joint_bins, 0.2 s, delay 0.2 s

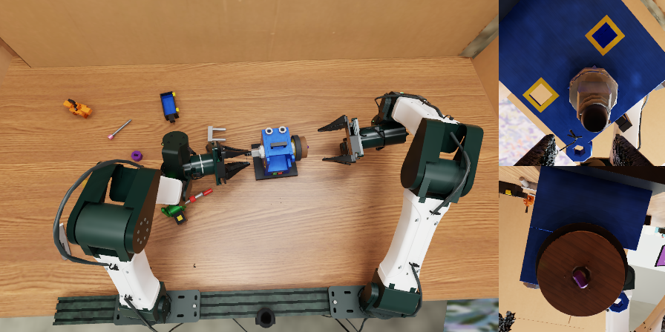R joints -12 141 101 -92 -70 32, 387 -175 103, -3 96 -27, -97 -9 -22, 72. L joints -10 117 40 53 66 -115, 354 39 99, 22 -96 -16, 72 5 69, 27. Camera 62 39 785, 37 -2 -93, -3 -100 1

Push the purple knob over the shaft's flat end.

128 128 128 128 128 128 207 128 128 129 128 128 128 77
